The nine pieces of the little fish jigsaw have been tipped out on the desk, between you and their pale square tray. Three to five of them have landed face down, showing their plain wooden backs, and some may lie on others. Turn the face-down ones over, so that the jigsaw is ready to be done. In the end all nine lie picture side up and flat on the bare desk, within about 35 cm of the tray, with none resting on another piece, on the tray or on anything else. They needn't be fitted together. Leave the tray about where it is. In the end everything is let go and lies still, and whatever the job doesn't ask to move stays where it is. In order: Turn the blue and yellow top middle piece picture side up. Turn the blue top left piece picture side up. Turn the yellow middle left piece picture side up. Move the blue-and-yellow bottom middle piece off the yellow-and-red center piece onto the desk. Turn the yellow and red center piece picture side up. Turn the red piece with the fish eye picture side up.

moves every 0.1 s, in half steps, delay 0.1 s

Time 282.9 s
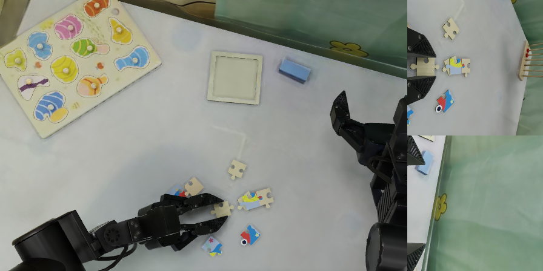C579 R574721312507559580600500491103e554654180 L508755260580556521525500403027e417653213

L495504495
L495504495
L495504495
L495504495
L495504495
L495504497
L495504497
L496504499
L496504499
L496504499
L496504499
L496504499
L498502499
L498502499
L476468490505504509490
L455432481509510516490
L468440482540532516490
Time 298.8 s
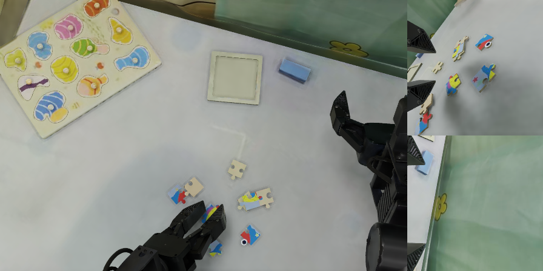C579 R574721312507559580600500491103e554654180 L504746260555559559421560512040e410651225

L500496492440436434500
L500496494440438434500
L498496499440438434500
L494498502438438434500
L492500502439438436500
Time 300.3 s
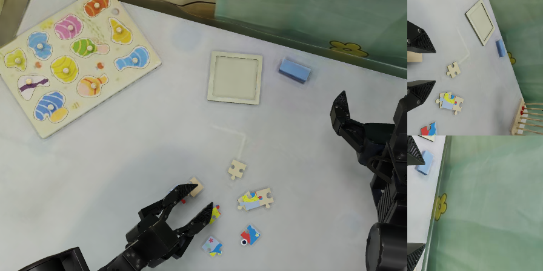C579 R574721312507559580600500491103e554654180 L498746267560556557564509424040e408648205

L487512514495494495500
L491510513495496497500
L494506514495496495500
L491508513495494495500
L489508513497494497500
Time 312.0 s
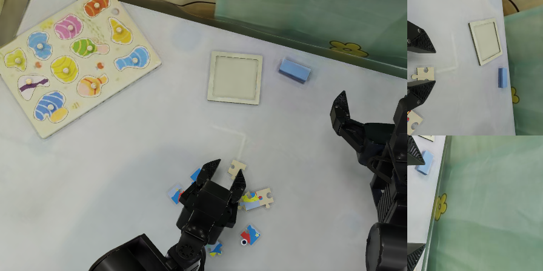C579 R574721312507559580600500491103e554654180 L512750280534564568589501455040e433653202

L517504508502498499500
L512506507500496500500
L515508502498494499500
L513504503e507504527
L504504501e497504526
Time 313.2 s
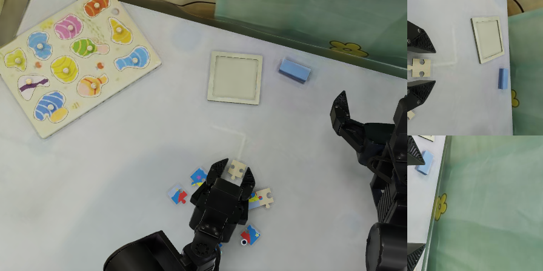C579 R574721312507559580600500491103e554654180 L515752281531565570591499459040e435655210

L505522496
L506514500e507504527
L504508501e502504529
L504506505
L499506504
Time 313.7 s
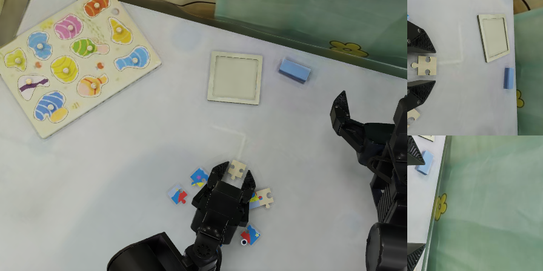C579 R574721312507559580600500491103e554654180 L516756280531565569591499460040e438656214

L500504500
L501504498500502500472
L499504498500502500472e497502511
L499504496500502500478e497500511
L497506497501502502486
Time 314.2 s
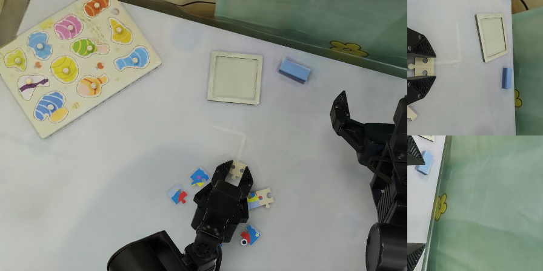C579 R574721312507559580600500491103e554654180 L517755281532564570591499459027e438656215

L497506497499500502486
L497506497499500502486
L497468497
L495432497
L499444498
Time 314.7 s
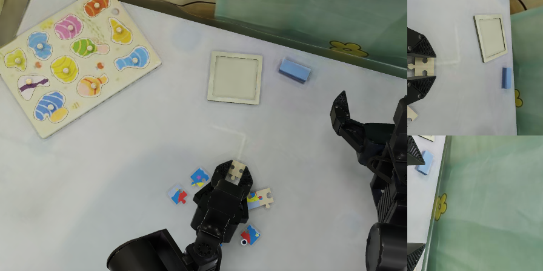C579 R574721312507559580600500491103e554654180 L516752281531565570591500459027e435656215

L498482494
L496504493
L499502496
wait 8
L500500500514532529490
L500500500529562560490
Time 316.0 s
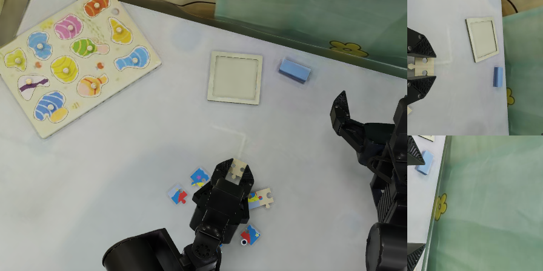C579 R574721312507559580600500491103e554654180 L516748279532565569589504455027e429655216

L500492515540574570490
L505486519541574567490
L506488515541574567490
L510488514541576567490
L510490512543576567490
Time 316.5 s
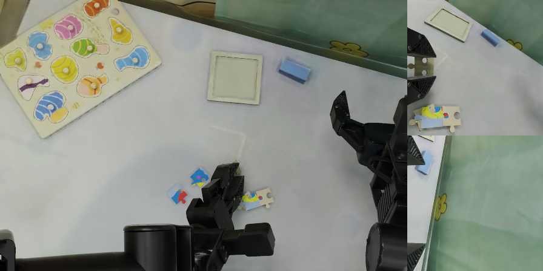C579 R574721312507559580600500491103e554654180 L515748278536564568524564427027e426654231

L510488514545576566490
L511490511546574568490
L516488514548574568490
L516488514547576566490
L517486518549578565490e580466563
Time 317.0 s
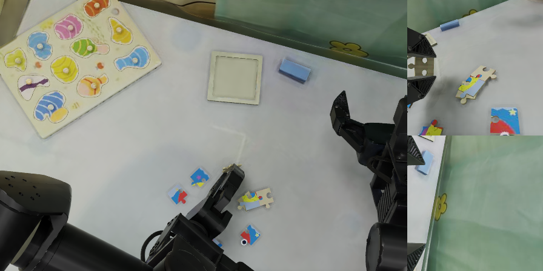C579 R574721312507559580600500491103e554654180 L514749278540564566439572467027e437650249

L518486520554578566490e587462551
L512490513554576566490
L520486511553578564490
L504492513557578569490
L493514529546556547490
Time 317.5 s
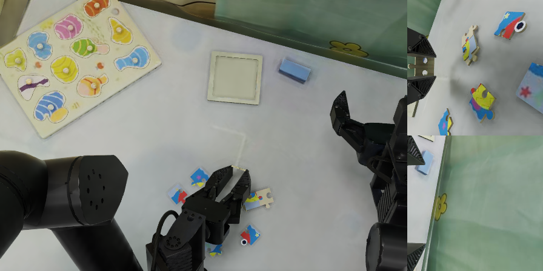C579 R574721312507559580600500491103e554654180 L517748277546562563412524541027e451644260

L491530544531532521490
L494526524512512505490e469518479
L494520502503504503490e467518480
L486518510502500501490
L491514511
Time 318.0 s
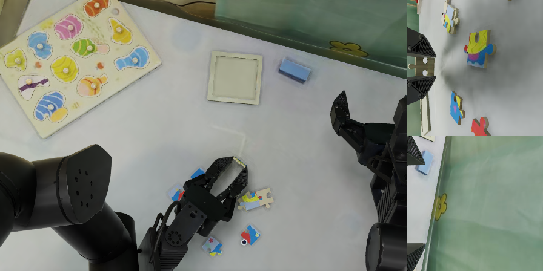C579 R574721312507559580600500491103e554654180 L516753282552558563422502562027e448645259

L495512505502502501490
L499506502502502501519
L501502502501500502519e487504497
L502500499500500500516e487502499
L493500506500496500506
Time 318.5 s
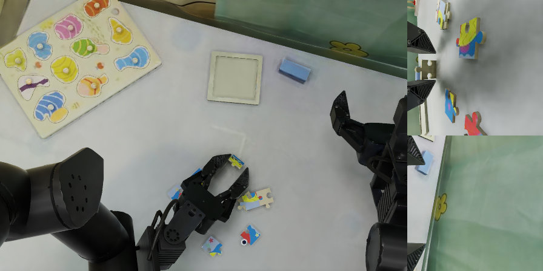C579 R574721312507559580600500491103e554654180 L516754283553557563423500564041e446646257

L494500502
hold
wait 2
L499470502
L501440502
L505452509
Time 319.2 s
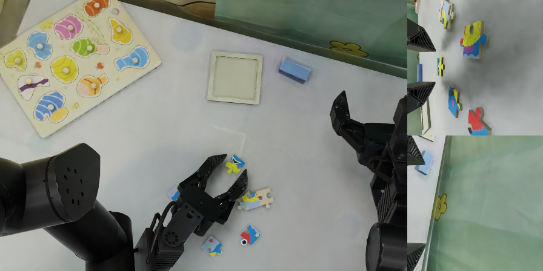C579 R574721312507559580600500491103e554654180 L515751282551558563422500563044e445645259

L504480513e484490519
L498496507e484500502
L495502504
hold
hold
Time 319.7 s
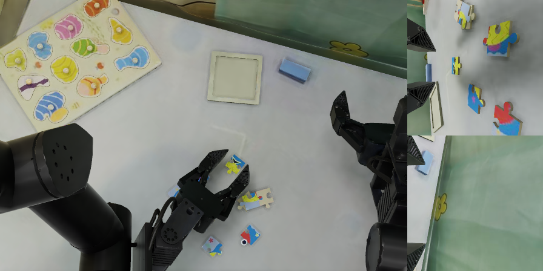C579 R574721312507559580600500491103e554654180 L515747283552557564422500563044e442643264

hold
L500502500474476472495
L500500500449452442495
L487504497438440434500
L485508492437440437500
L489502497437440437500
L489502499435440437500e428516441
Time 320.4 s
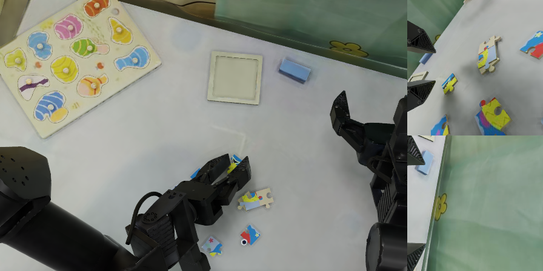C579 R574721312507559580600500491103e554654180 L517747283556558559422561514040e430648254

L490502501434438440500e434512441
L486502502434436440500
L489500499434438440500
L490500501434438441500
L491500505435438443500
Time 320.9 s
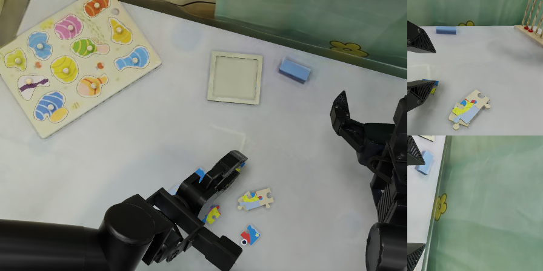C579 R574721312507559580600500491103e554654180 L516747283559560553478576439040e416650242

L492502502433440444500
L488504503433440446500
L487506504432438450500
L511506472452470470500
L535502447474502489500e508506475
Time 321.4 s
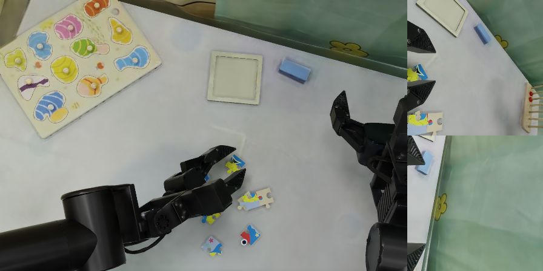C579 R574721312507559580600500491103e554654180 L516747283562562548544523413040e413651232

L540500441482514495500
L531496462488508495500
L523506471489508497500
L523510471489508499500
L519510478492508500500
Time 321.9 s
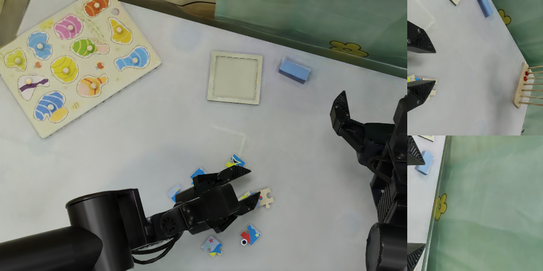C579 R574721312507559580600500491103e554654180 L523748272568565534538508408040e414652230

L518508483493506498500
L513508486494504500500
L511506487496504499500
L514504490496504499500
L512504490496504499500
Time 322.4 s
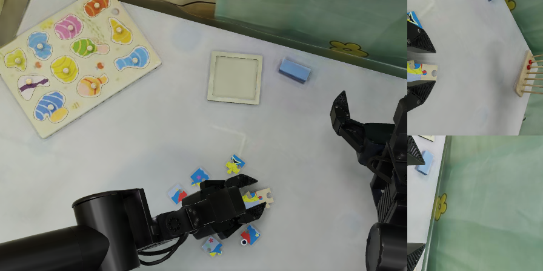C579 R574721312507559580600500491103e554654180 L526750267570566527534502406040e417653230

L512504490496504499500
L508504492
L507502496
L506498498
L504498501
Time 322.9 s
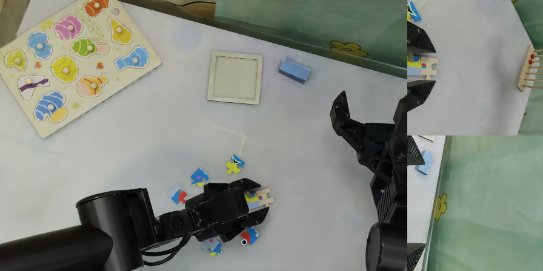C579 R574721312507559580600500491103e554654180 L527751265570567524532500405040e418653231

hold
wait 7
L496510501500504500500
L494518502500508500500
L493520504
L497516503
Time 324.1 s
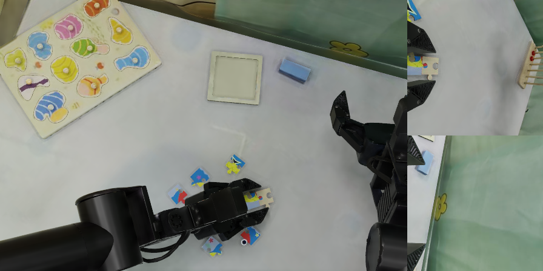C579 R574721312507559580600500491103e554654180 L527753265571567522529499404040e419653232

L502512499
L502510499
L500504500
L500502500
L500502500500500500472
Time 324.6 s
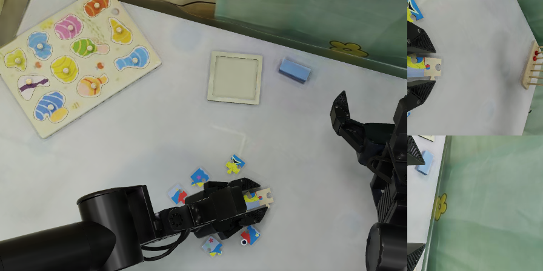C579 R574721312507559580600500491103e554654180 L527755265571567522529500404040e421654232

L500502500500500500472
L500500500500500500479
L498500501500500500486
L498500501500500500486
L498502499500500500486
L498476501
L498450501
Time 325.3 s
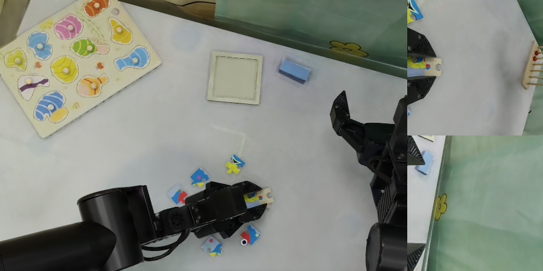C579 R574721312507559580600500491103e554654180 L527755265571567521529500404027e421654232

L498462501
L494490500
L491504498
L494504500
L494504500
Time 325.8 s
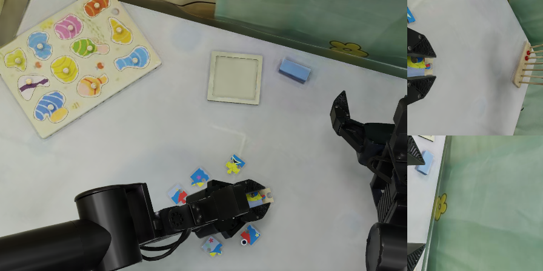C579 R574721312507559580600500491103e554654180 L528749265572566521529500404027e417652232

L494502500
L496502499
L494502500
L494502500
L496502499
L496504499
L496504499
L496502499
L496502499
L496502499
L496502499
L496502499
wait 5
L521500480
L543500459
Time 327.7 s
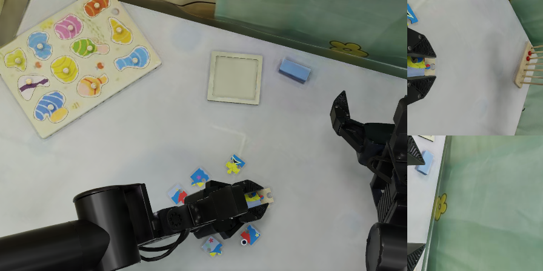C579 R574721312507559580600500491103e554654180 L527749265571567522530500404027e417653232

L562498439
L544500457
L536516465
L529530471
L534528466
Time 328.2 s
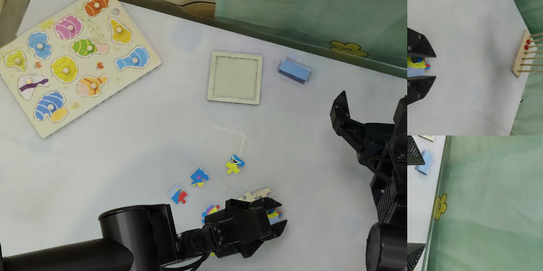C579 R574721312507559580600500491103e554654180 L537751256571567522530500404027e424655228

L526520474
L519514480
L513508488
L510504491
L507502494500502500514
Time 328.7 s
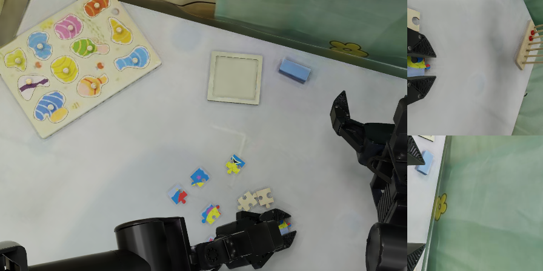C579 R574721312507559580600500491103e554654180 L541755252571567522530500404027e431656226

L505502496500502500514
L504500499500500500511
L504500499500500500505
hold
hold
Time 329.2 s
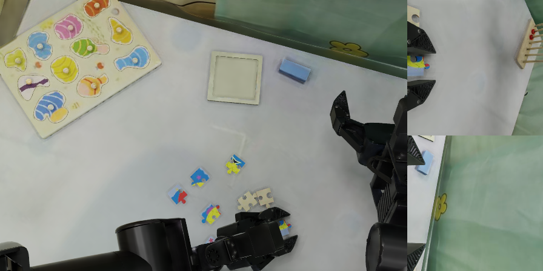C579 R574721312507559580600500491103e554654180 L542756251571567521529499404039e431656226

hold
L502476499
L502454499
L502462501
L496488501
L494502500
L496502499
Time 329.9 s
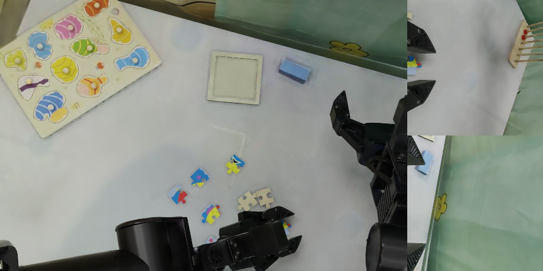C579 R574721312507559580600500491103e554654180 L542750251571567521529499404039e427655226

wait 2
L471500516500488500500
L447500533501474498500
L453504523499480498500
L454506515500482500500
L459498524501480498500
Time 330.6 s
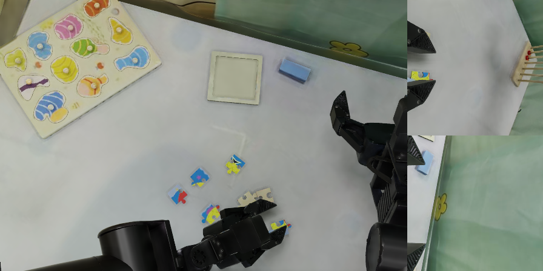C579 R574721312507559580600500491103e554654180 L534750256568566531542500409039e423655223

L456502520499480498500
L470504510500488500500
L479504508500490500500
L480504512499488498500
L480506512499488498500
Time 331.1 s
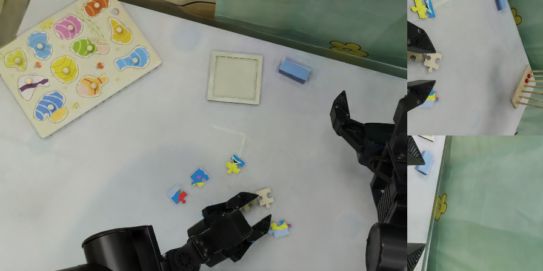C579 R574721312507559580600500491103e554654180 L527750261564565541554500416039e420654220

L481508507500492500500
L487506506500494500500
L487504506500492500500
L487504506500492500500
L489504505499494498500
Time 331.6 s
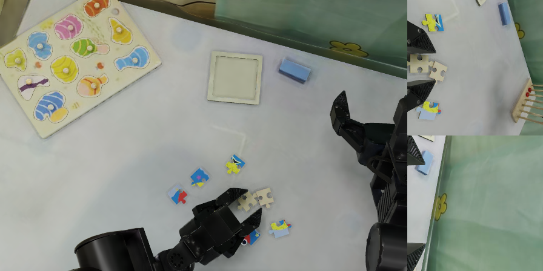C579 R574721312507559580600500491103e554654180 L522751263561564546560500420039e419654218

L495502504
hold
hold
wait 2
L499510496
L498520494
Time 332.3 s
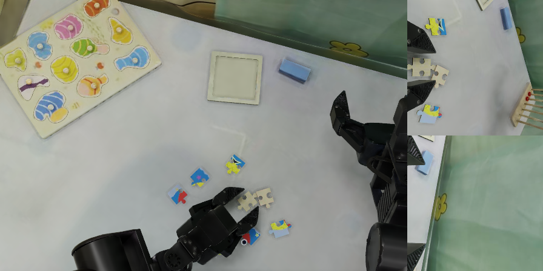C579 R574721312507559580600500491103e554654180 L521752264561564547562499421039e419654217

L499522496
L502516499
L503508503
L503506503
L502504501
